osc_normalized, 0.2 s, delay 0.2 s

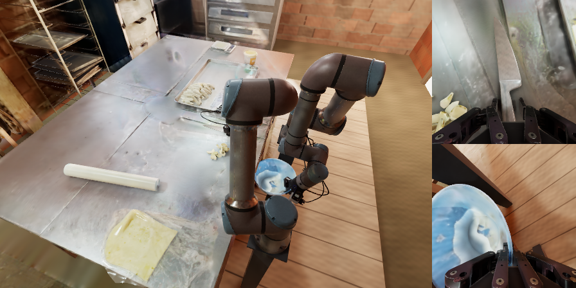R -43 -5 -110, 25 -17 -95, -79 53 -31, 6. L 355 -205 21, 2 -3 -100, -22 -98 3, 45. Camera 77 727 949, 25 -63 -73, -93 -37 0

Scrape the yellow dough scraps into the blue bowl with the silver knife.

[0.000, 0.000, 0.000, 0.000, 0.000, 0.000, 1.00, -0.002, 0.002, 0.002, 0.000, 0.000, 0.000, -0.03]
